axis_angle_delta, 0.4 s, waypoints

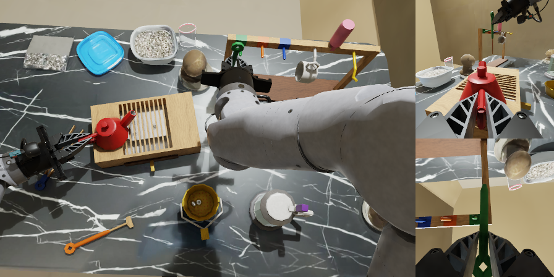R 540 -71 258, 88 -1 -48, 5 100 7, 10. L 387 275 116, 52 -84 -14, -85 -53 0, 9. Camera 164 3 854, 30 -3 -95, 3 -100 4

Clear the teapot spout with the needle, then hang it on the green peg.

right position: 0.2 -1.3 -2.5; rotation: -0.80 -0.56 -0.22 3.6; gripper: 0.0
left position: 0.0 0.0 0.0; gripper: 0.0
